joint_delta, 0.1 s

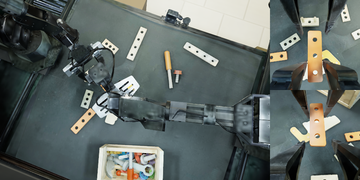R joints 16 -16 68 -104 37 136, 39 -163 101, 40 74 -55, 88 -47 0, 48. L joints 14 33 -20 -20 59 50, 75 -96 104, -21 -36 -91, -87 49 0, 30. Camera 153 18 779, -17 -7 -98, -35 94 0

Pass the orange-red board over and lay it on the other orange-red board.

R482519487472495521499 L500500500500500500484
